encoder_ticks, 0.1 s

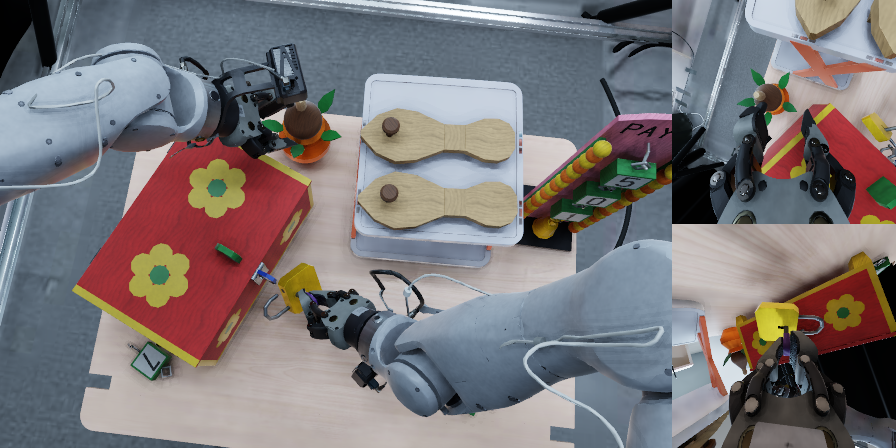R joints 18 -89 -67 -111 -131 -6 38, 313 51 109, 31 68 -66, -71 63 32, 8. L joints -16 -58 40 -73 6 -26 -10, 548 114 201, 28 -56 -78, -93 -37 -7, 43. Camera 230 0 943, 24 3 -97, 12 -99 0
2254,1038,1281,788,557,1976,2477,8,1870,1386,2506,1214,2116,1750,1939,43

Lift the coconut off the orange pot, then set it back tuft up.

2254,1038,1281,788,557,1976,2477,0,1917,1395,2473,1267,2112,1736,1978,44
